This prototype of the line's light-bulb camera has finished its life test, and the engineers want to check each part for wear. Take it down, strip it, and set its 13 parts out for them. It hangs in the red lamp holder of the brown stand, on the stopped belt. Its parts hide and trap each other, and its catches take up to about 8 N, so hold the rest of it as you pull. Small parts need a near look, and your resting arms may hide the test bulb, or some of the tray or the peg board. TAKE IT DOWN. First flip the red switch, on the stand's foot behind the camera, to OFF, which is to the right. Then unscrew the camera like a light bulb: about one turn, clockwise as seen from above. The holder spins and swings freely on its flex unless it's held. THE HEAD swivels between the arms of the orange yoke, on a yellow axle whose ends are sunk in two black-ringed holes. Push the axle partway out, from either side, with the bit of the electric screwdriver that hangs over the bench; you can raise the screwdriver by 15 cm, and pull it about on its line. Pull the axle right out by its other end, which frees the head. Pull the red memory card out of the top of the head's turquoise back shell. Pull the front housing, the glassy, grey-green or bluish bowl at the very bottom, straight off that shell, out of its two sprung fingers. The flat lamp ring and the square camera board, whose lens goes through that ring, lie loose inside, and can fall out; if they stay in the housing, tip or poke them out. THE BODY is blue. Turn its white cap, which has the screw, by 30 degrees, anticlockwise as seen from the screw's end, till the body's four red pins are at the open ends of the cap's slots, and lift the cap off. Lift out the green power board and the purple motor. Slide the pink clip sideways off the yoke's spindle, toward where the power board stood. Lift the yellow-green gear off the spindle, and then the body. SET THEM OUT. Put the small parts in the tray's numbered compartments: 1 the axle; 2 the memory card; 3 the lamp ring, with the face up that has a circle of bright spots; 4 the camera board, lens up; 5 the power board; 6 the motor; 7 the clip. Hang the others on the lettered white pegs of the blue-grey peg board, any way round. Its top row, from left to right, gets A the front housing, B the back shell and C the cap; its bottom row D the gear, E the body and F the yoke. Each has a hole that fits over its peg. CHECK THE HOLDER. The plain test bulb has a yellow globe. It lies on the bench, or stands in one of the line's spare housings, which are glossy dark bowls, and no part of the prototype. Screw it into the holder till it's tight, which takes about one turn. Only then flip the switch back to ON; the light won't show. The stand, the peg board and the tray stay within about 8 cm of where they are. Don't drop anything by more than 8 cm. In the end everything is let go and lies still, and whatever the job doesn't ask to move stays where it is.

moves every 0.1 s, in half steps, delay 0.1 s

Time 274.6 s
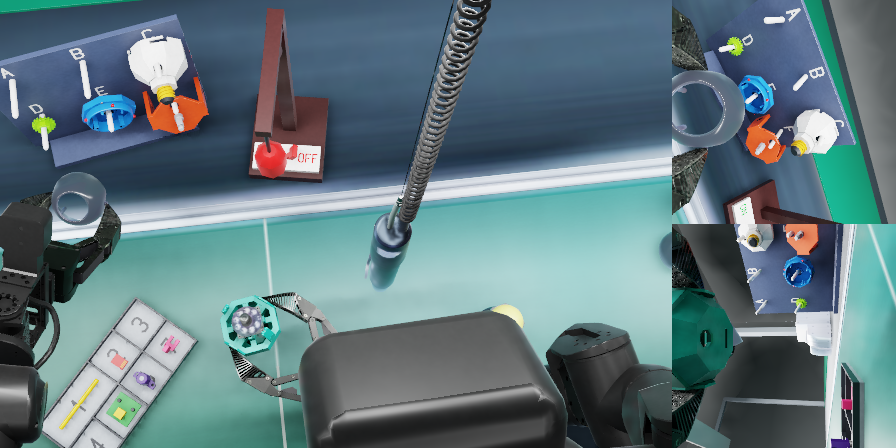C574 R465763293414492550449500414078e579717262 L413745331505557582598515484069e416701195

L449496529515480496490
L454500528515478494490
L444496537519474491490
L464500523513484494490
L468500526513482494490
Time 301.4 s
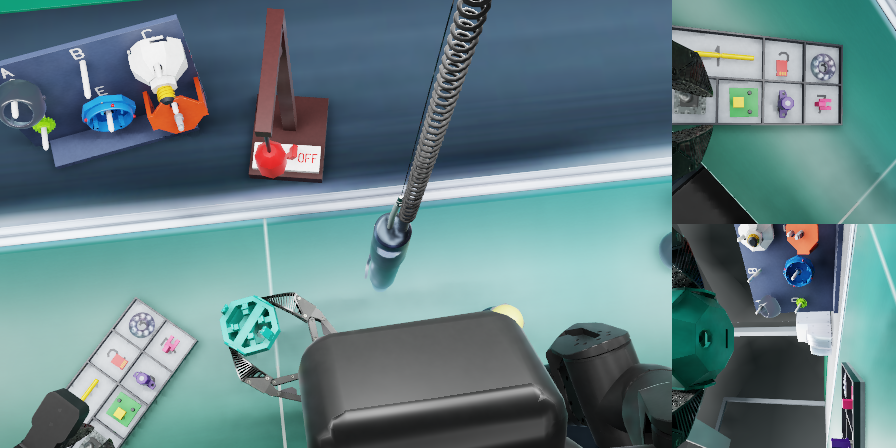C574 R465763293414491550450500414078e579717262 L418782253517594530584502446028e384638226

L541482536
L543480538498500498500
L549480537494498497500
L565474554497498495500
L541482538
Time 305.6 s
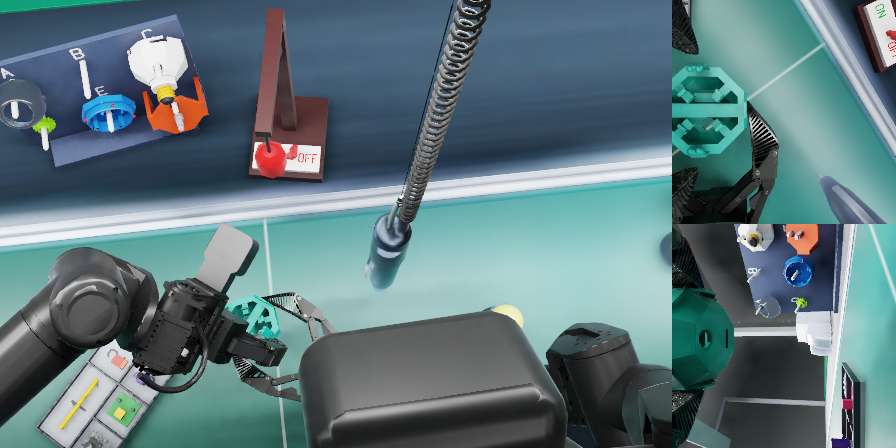C574 R465763293414491550450500414078e579717262 L471766289524596517586488450095e397689235

L503512505
L506512503
L504510501
L502506498500500498472
L502502498500500498472
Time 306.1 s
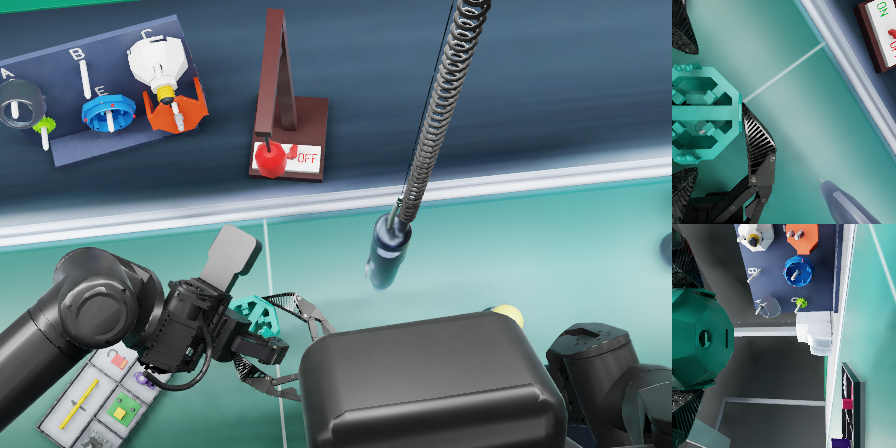C574 R465763293414491550450500414078e579717262 L471768290524596517586488450094e398690235

L500500498500500500476
L500500500500500500487
L500500500500500500488
L500500500500500500488
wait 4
R500500500500500500517
R500500498500500500517
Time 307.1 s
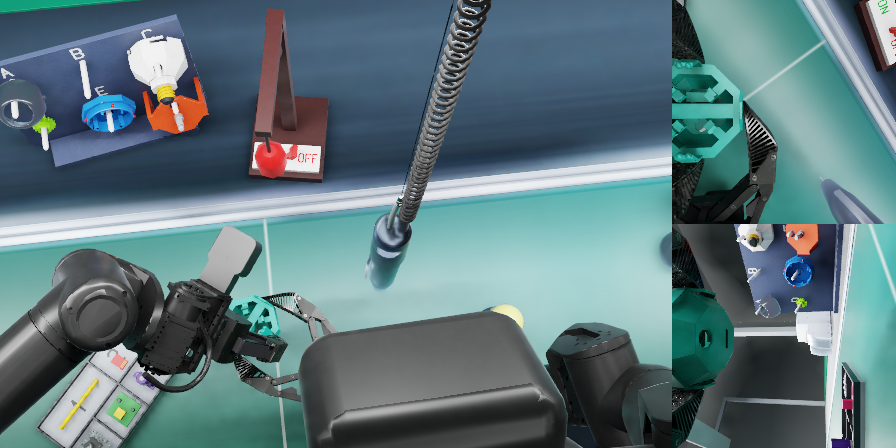C574 R465763293414491550450500414079e579717262 L472769290524596517585487450080e398690235

R500500500500500500515
R500500500500500500508
hold
hold
hold
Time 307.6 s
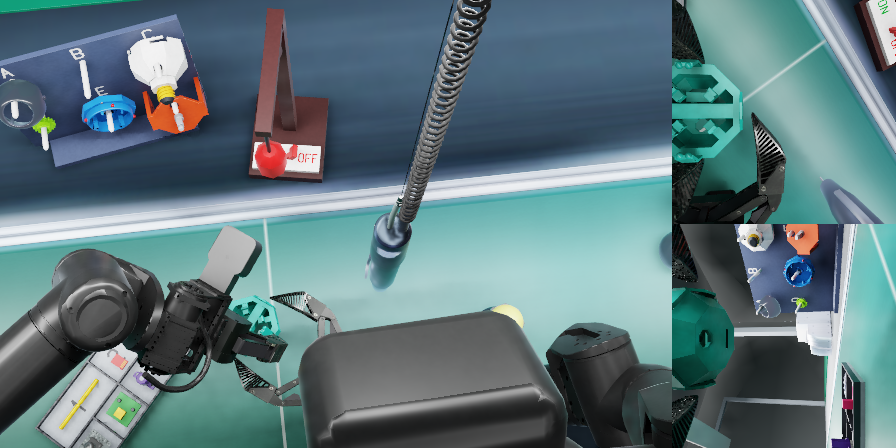C574 R465763293414491550450500414095e580717262 L472769290524596517585487450080e398689235

hold
R524500485 L498480502
R551498469 L495460503
R566504461 L491450509
R566504461 L490450511
R540504477458496522500 L485452518516492500490
R514504490421492544500 L478452527530482500490
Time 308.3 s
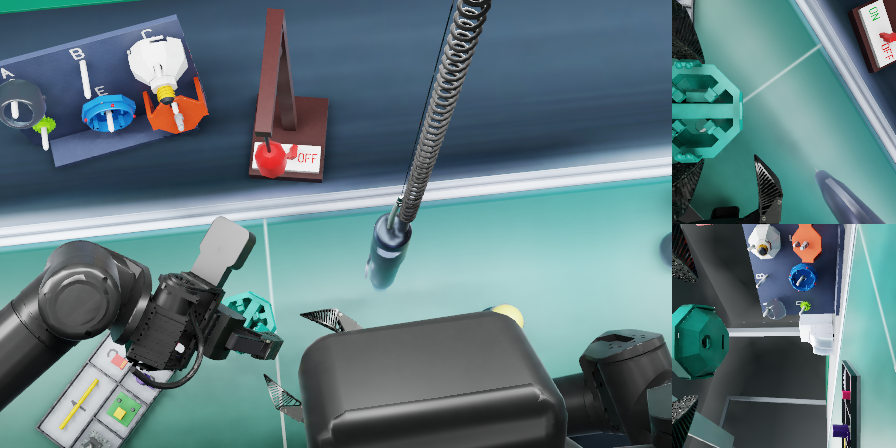C574 R477762287414491551450493414095e589716260 L470759291524595519586488451080e395684235

R498504488412490552500 L466464524530482500490
R496500485403488559500 L459474531530484500490
R500498488398490563500 L454484538528484500490
R506496489392490566500e547492482 L455490534524484499490
R509494491407494556500e546490486 L464498523516488500490
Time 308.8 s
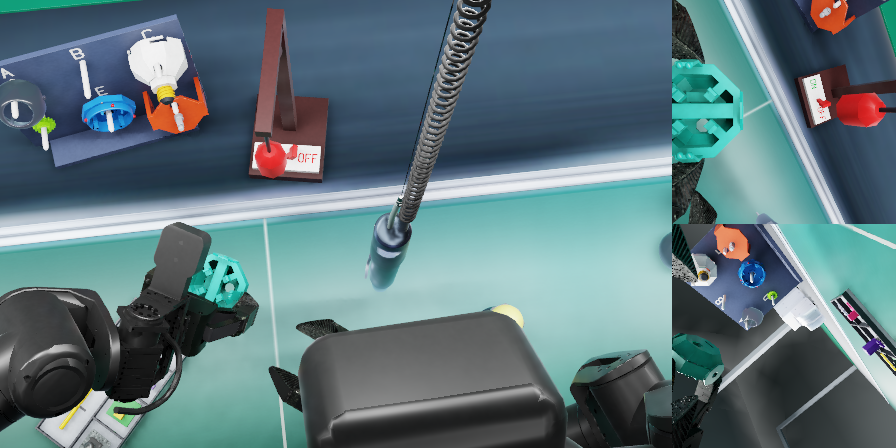C574 R476764287413493549470429437095e589717256 L460750304518584551594501465080e387667224

R509484495413496557500e546488492 L464500523514490500490
R504486499422496550500 L458496541520488499490
R505494505441496534500 L457500534518490499490
R505496505445496533500 L459502533516488498490
R504498503438494538500 L452498542520486501490
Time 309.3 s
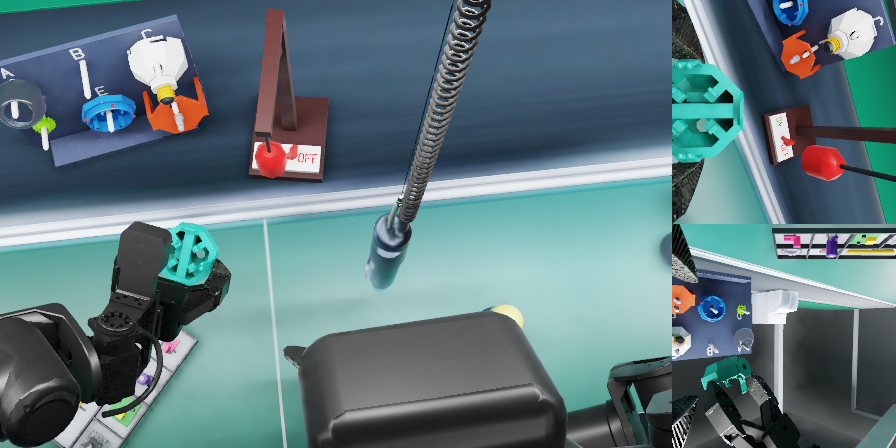C574 R477763286414492550506400494095e598715255 L451748313514574566597505474080e384656224

R501496504445496533500 L456498538518488499490
R503498506445496533500 L456498538518488499490
R503500505436494538500 L453496544522486499490
R505502509445494531500 L458496539520486499490
R503500508445494533500 L458496539520486499490
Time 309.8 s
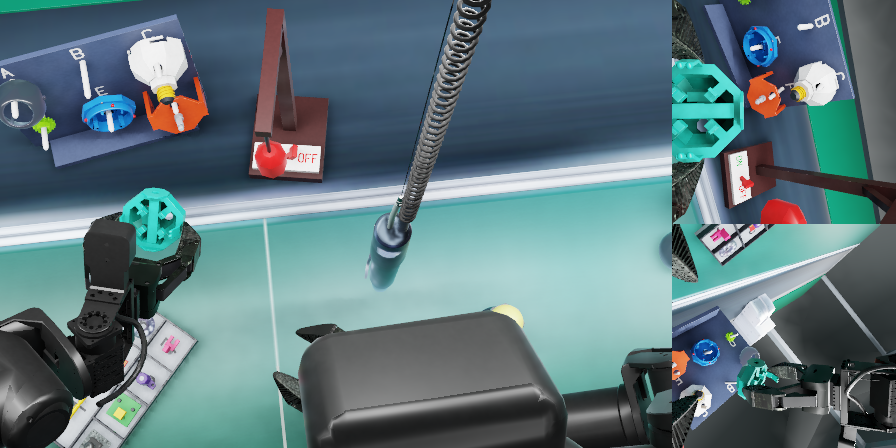C574 R477762285414492550539425554095e600713257 L439746326505558581599508488080e385659222

R501502504434494539500 L453492548524484499490
R499502504447496531500 L458494539518486499490
R498502502445494533500 L460490541520486499490
R496502497430492541500 L454482552526484500490
R499506496447494529500 L464490537521488497490
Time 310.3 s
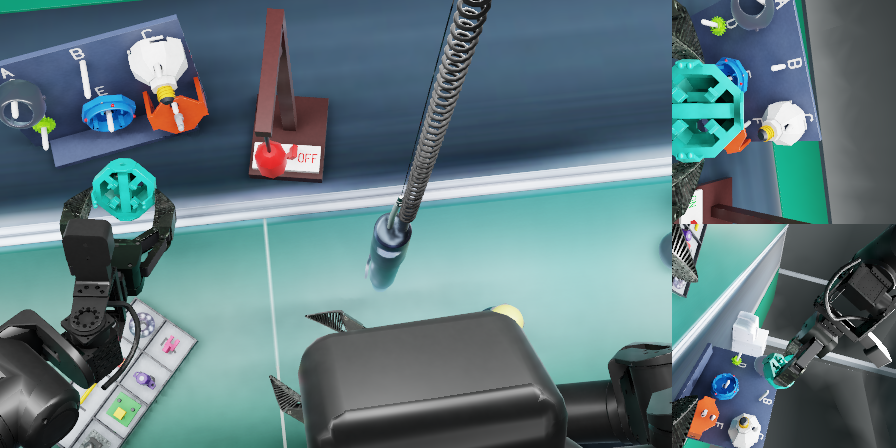C574 R478762287414491550551482584095e596714258 L428743337494541591600509502080e389671218

R527508492477500503500 L469490532518490499490
R557510496490504484500 L466490538520488499490
R577510501491506481500 L466490540522486499490
R578506505491506481491 L470490540522486499490
R576506503489504480491 L472492539523486497490
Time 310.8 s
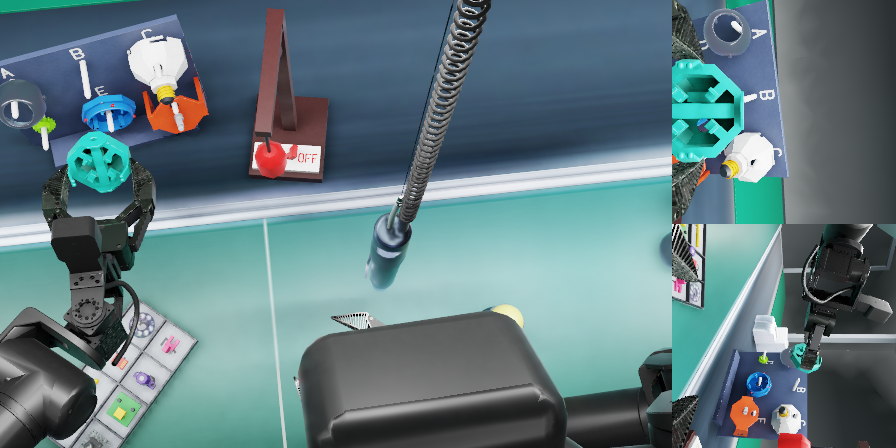C574 R488764286415504553553499585095e605710257 L419741346484523596599507515080e396686216

R576506503489504480492 L472490539522488499490
R548502503494502487495e547468493 L485494524514492500490
R548502503491500489493e546464492 L486496524514492498490e537544507
R562506503488502484494 L486496530520490499490
R578510503489504478495 L481500534522486499490
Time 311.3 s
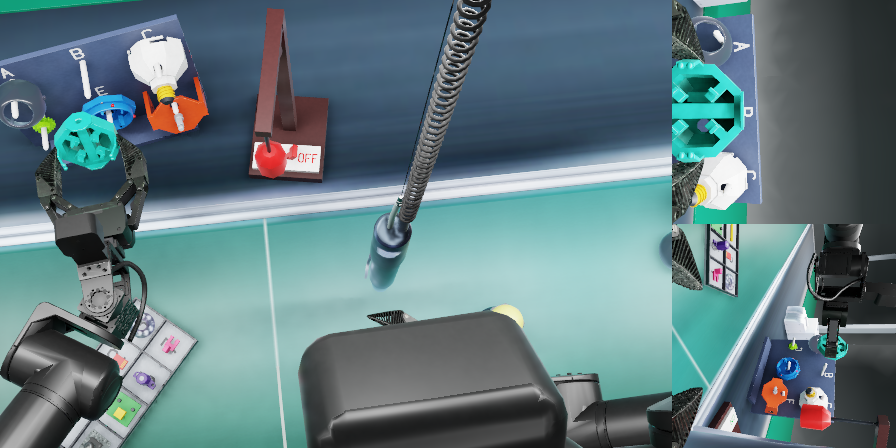C574 R504765287418521554555499584084e621700257 L414740353475507597597503525080e405699218

R548504503494502487500 L488498525514492500490
R548502503491500489495 L495502523
R562506503488500484495 L492500529
R576508505489502480500 L491502533
R548504503494502487500 L495500522
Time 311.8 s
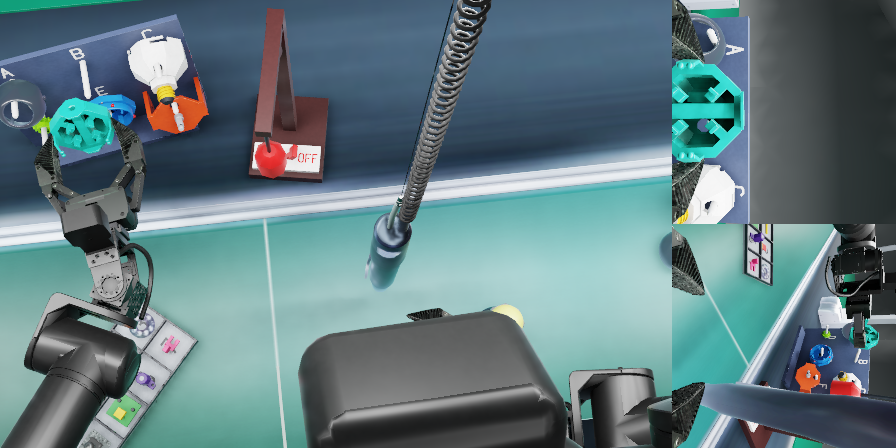C574 R519767288423538552556498583078e632687256 L411742360470500595595501530080e413707223

R546502504492502487500 L499496510
R562506503486500482500 L503496505
R576506507487500480500 L504496503
R550502507494502487500 L502496502
R548502507494502487500 L502496502
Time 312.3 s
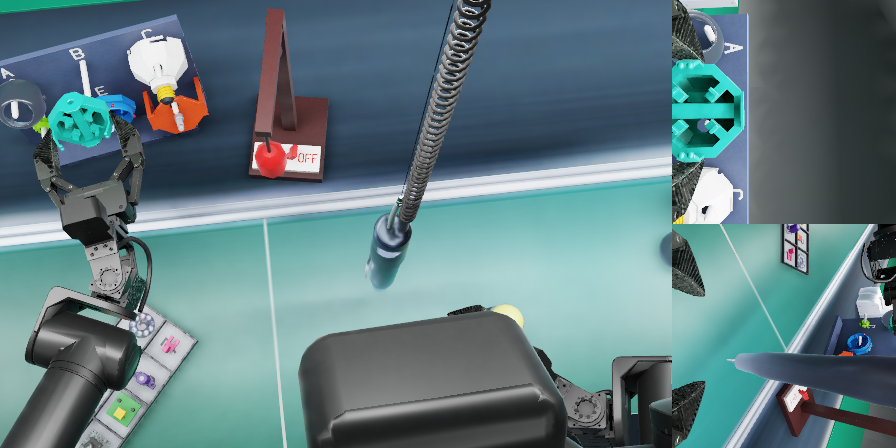C574 R534769288430553548556498583077e640674255 L410742362470500595595501530080e414707224

R560506504488500484500 L502496502
R576506509489500480500
R547500511494500487500
R547500509493500489500
R562504507488500484500
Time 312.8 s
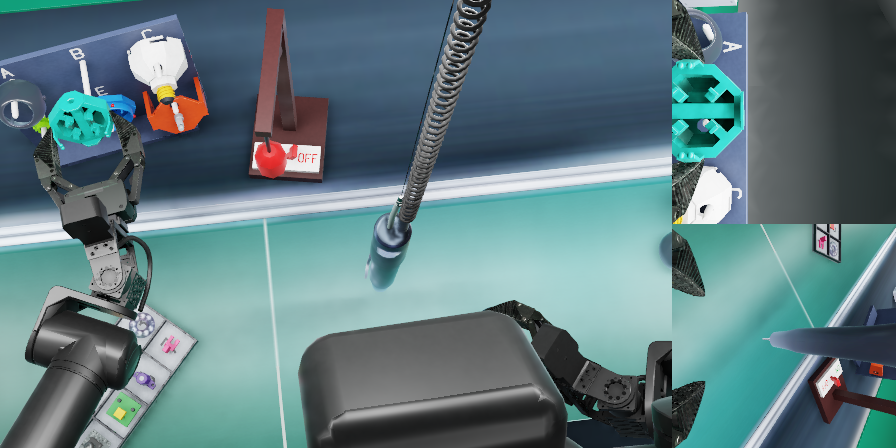C574 R547771289438566543556499583077e644663253 L410741362470499595595501530080e414707225

R571506510488500482500
R545498512495500489500
R539500510495500491500
R536502505493498491500
R535502509495500491500
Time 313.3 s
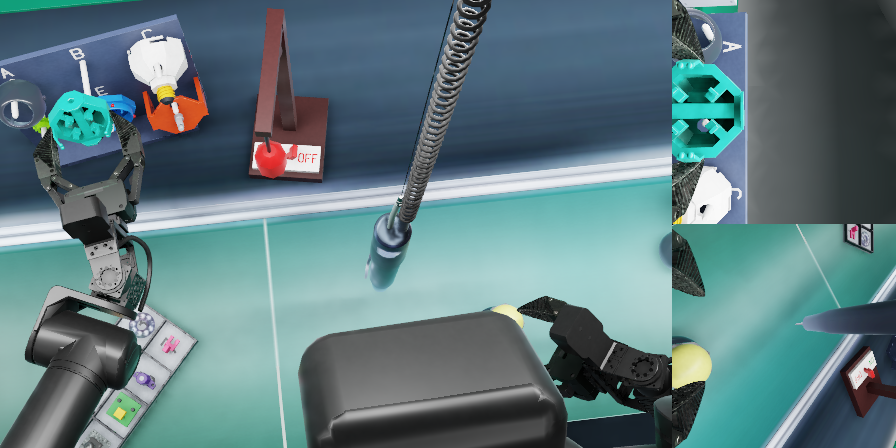C574 R560772290446576536555500583077e646654251 L410741362470499595595501530080e414707225

R527500508495500493500
R522500505497498494500
R517498506499498496500
R516500502496500497500
R518502502497500495500
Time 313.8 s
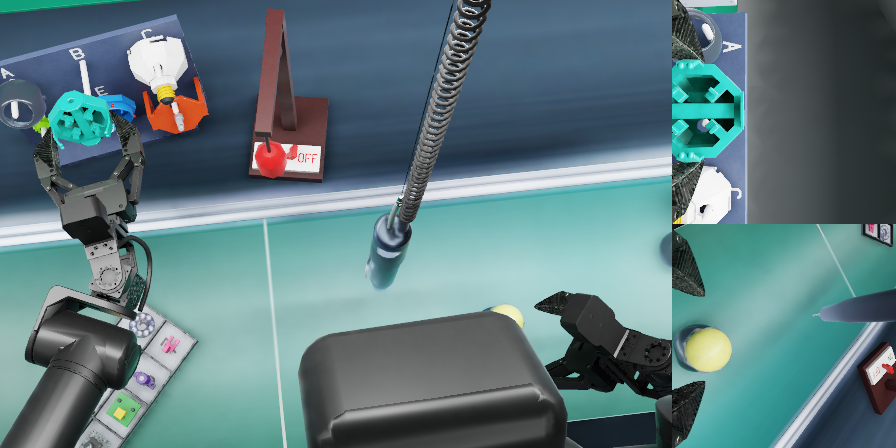C574 R566773290450580532554501584077e646651250 L410741362470499595595501530080e414707225

R518502504
R514500504499500496500
R510500503
R502498502
hold
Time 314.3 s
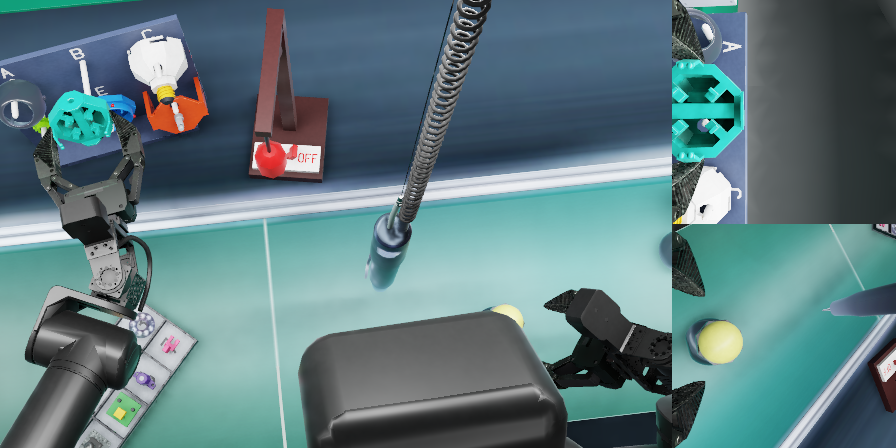C574 R569773291452582531554500584077e646649249 L410741362470499595595501530080e414707225

hold
L497504504498500498490
L495506509
L495504509498498500490
L495506509
L496506512
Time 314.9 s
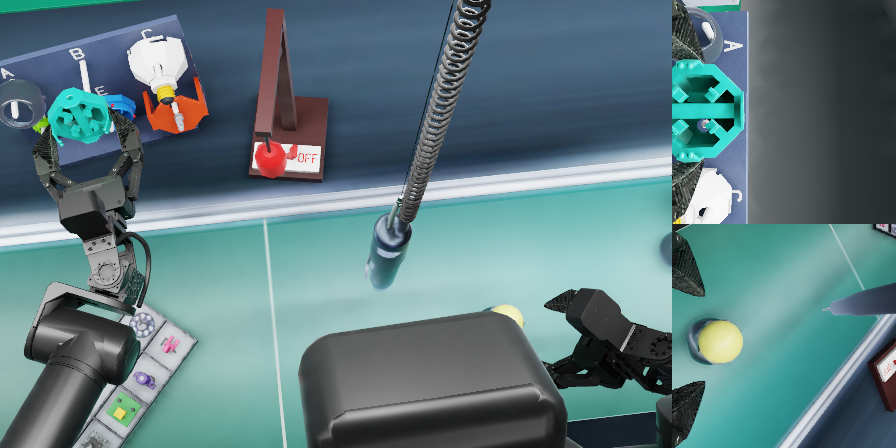C574 R569773291452582531554500584077e646649249 L410742363470500595595500530080e414708226

L497506510
L497506510
L494508511
L496506512
L496504512
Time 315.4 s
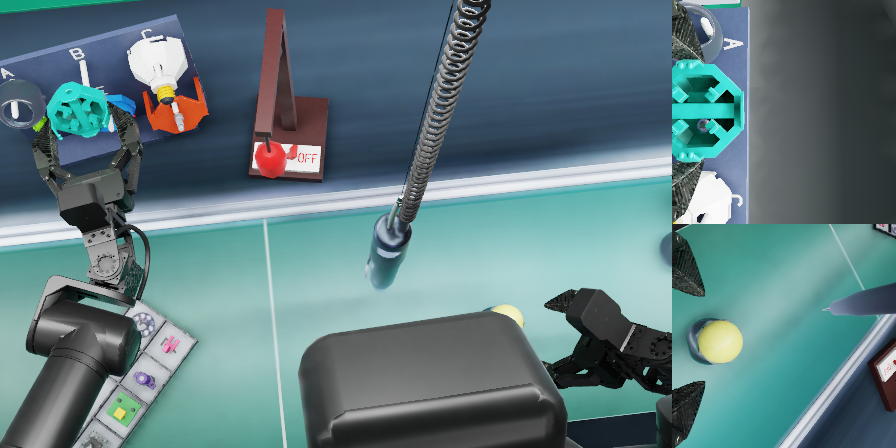C574 R569773291452582531554500584077e646649249 L409743366470501595595500530080e416709228

L496506512
L497506510
L496506512
L496506514
L497504510
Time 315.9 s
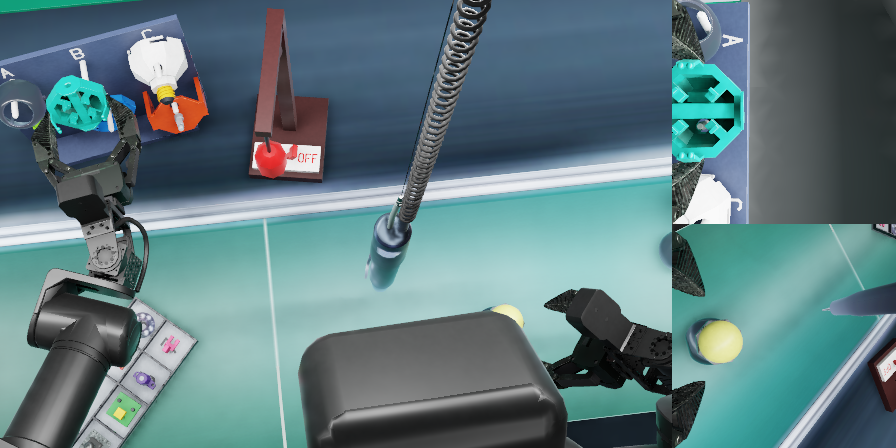C574 R569773291452582531554500584077e646649249 L408744369470501595595500530080e417709231

L497504510
L496506512
L496504512
L496504512
L496504512
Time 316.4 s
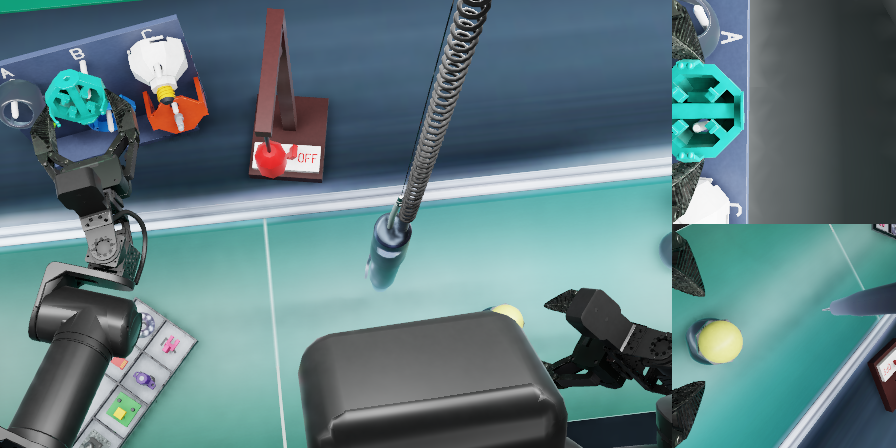C574 R569773291452582531554500584077e646649249 L407745372470501595595500530080e418710233

L497504510
L496504512
L496506514
L496504512
L497504510
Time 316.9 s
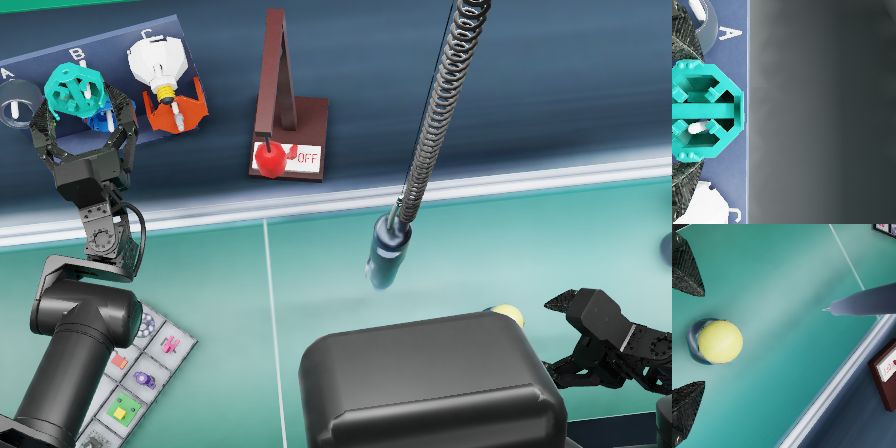C574 R569773291452582531554500584077e646649249 L406745375470501595595500530080e420710236

L496506512
L497504510
L499502506
hold
hold
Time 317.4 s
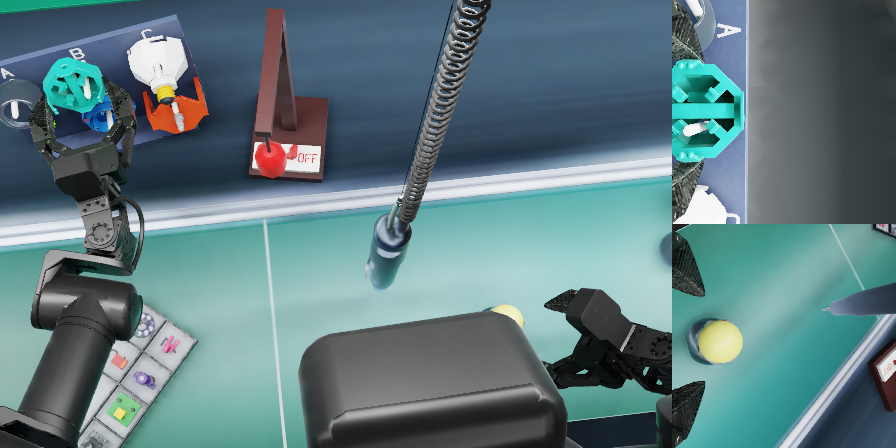C574 R569773291452582531554500584077e646649249 L405746377470501595595500530080e421711238

hold
hold
R501520508497488504500 L500502500500500500516
R502538514493478505500 L500502500500500500516
R499542522498484502500 L507494477500500500513
R487536520502494500500 L515488452500500500507
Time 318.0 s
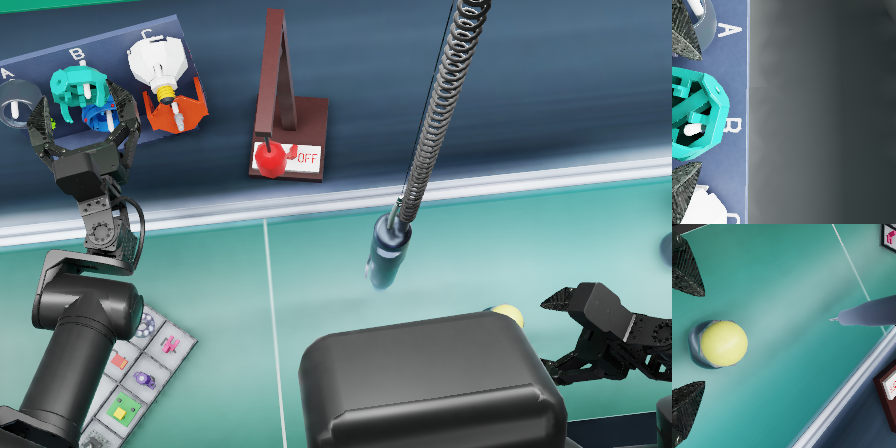C574 R570778292448582523546504589077e646653251 L406745376470500595595500530091e420711237

R478532511 L517492438
R479532509 L519494438
R479534507 L519492438
R479534505 L517492438
R486522500498498500464 L531498440497506492500
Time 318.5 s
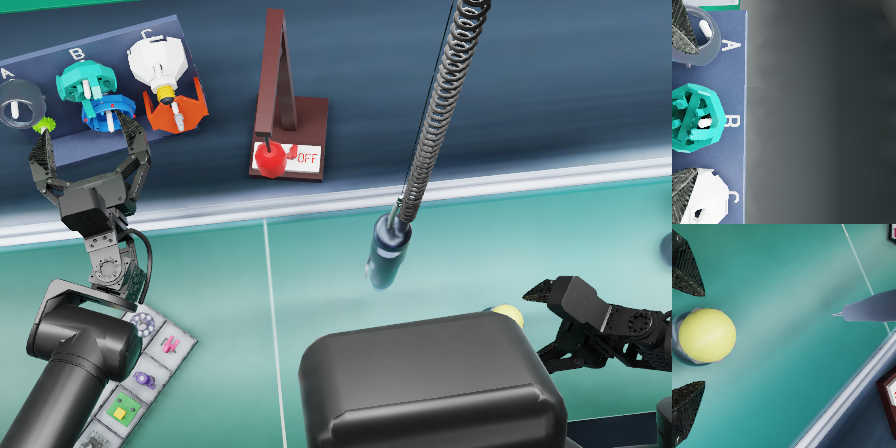C574 R565786296447582524545503589077e644661256 L410741363470500595595500530095e414708225

R495510495498498500464 L545502442498512484500e490486442
R500504498500500500471 L546504442498512484500e494488445
R502486500500500500488 L546510446498510484495
R502470500500500500487 L555512451498512484495
R502462502500500500487 L559516454499512482500
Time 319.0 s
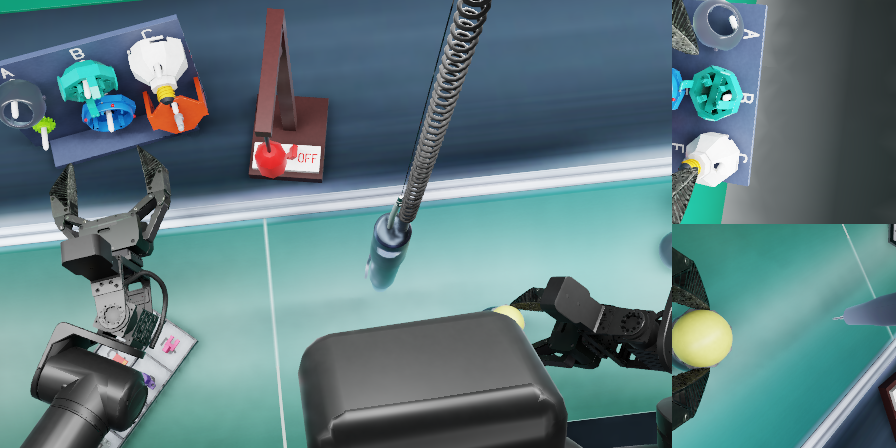C574 R564786295447582522544504590054e643662256 L422740349479503598597487521094e412704213

R499460504 L561516456499512482494
R499458504 L561518456498512484500
R499458504 L560518458498512484500
R481460503502504498490 L560518458498512484495
R460458500502506498490 L562516458498512484500e521504467
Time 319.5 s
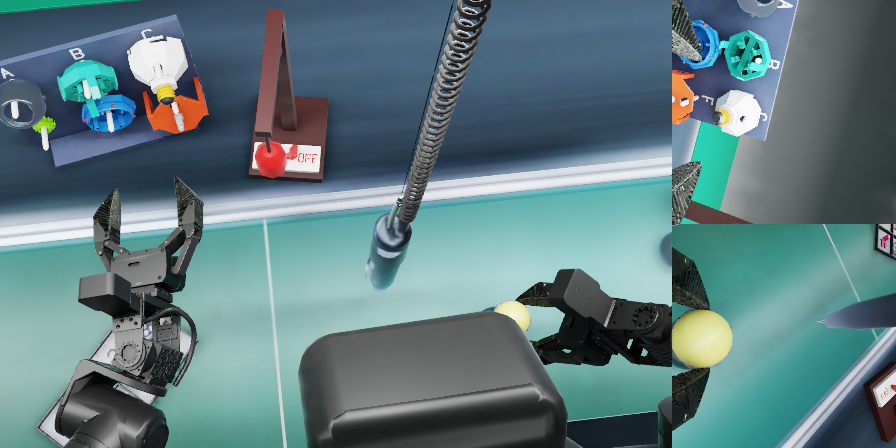C574 R563776295448582522545504589054e645655254 L437743339491505599595472510087e413704206

R444454498504504501490 L562518458498512484500e525506465
R441458500 L558518458499510482494
R436464497504502501490 L558518460499510482495
R430464498504504503490 L562518458498510484500
R432462497502504502490 L560516458498510484494
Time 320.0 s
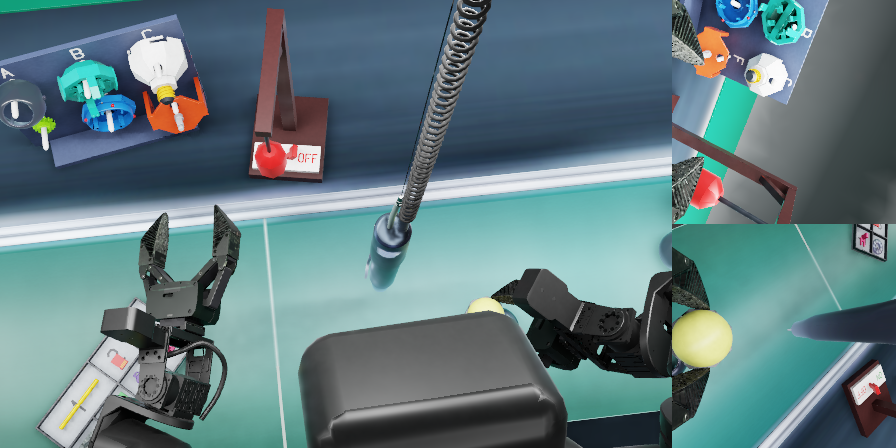C574 R552767294450583526549502587054e645656255 L451745331501506600591459501081e417705200

R434460499504504501490 L562516458499512482495
R434458499 L560516460499512482500
R456472498 L560518460498510484500
R481488503 L560518458498510484500e532508476
R497500504 L560518458498510484500e534506474
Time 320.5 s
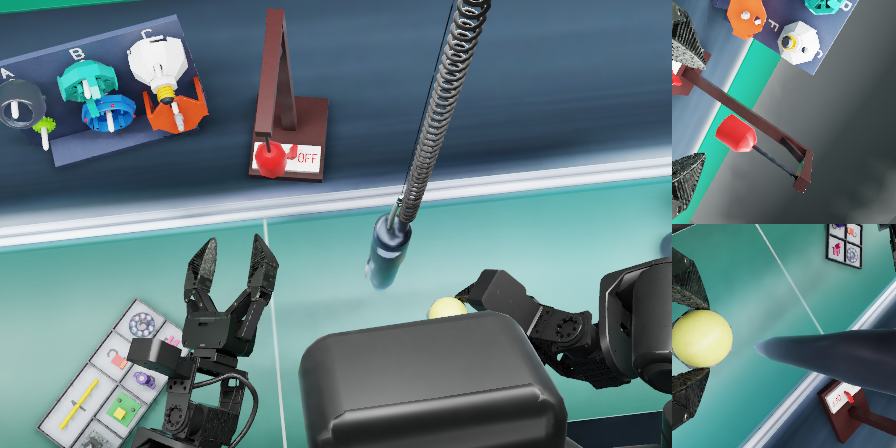C574 R538759293451582529551501586054e642662261 L469748320514504599582444491076e423706196

L558520458498510484500
L560518458499510482500
L560518458498510484500
L560516458498510484500
L560516458498510484500
